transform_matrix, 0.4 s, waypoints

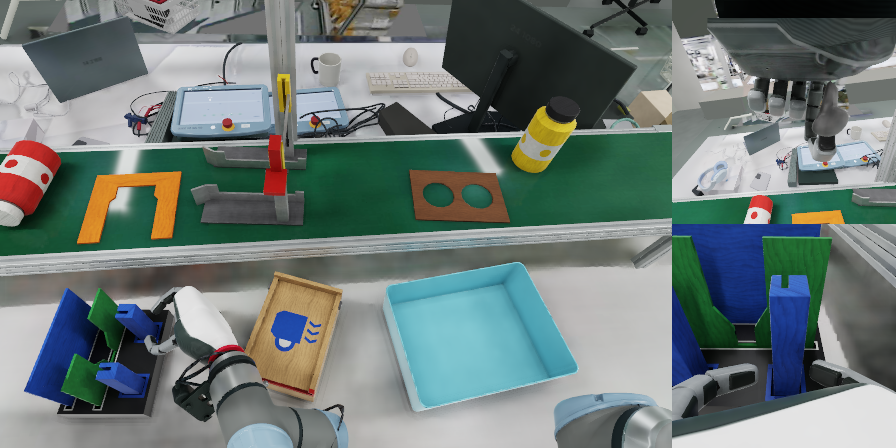R 446 304 99, 3 93 -38, 100 -3 1, 41, tips -27 90 210, -26 150 213, -33 93 138, -54 91 136, -77 93 132. L 629 379 602, 1 1 -100, 100 3 1, 0, tips 4 120 188, 7 135 190, 21 107 130, 41 110 127, 63 116 119. Camera 182 11 825, 56 -6 -83, -4 -100 5
right matrix: 0.005 1.000 0.028 0.446 0.376 -0.028 0.926 0.304 0.927 0.006 -0.376 0.099; gripper: 0.041; thumb: -0.027 0.090 0.210; index: -0.026 0.150 0.213; middle: -0.033 0.093 0.138; ring: -0.054 0.091 0.136; little: -0.077 0.093 0.132
left matrix: -0.027 1.000 0.006 0.629 1.000 0.027 0.007 0.379 0.007 0.006 -1.000 0.602; gripper: 0.000; thumb: 0.004 0.120 0.188; index: 0.007 0.135 0.190; middle: 0.021 0.107 0.130; ring: 0.041 0.110 0.127; little: 0.063 0.116 0.119

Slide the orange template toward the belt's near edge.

right matrix: 0.005 1.000 0.028 0.447 0.376 -0.028 0.926 0.299 0.927 0.006 -0.376 0.102; gripper: 0.048; thumb: -0.027 0.091 0.210; index: -0.026 0.150 0.212
left matrix: -0.025 1.000 0.008 0.629 1.000 0.025 0.008 0.379 0.007 0.008 -1.000 0.602
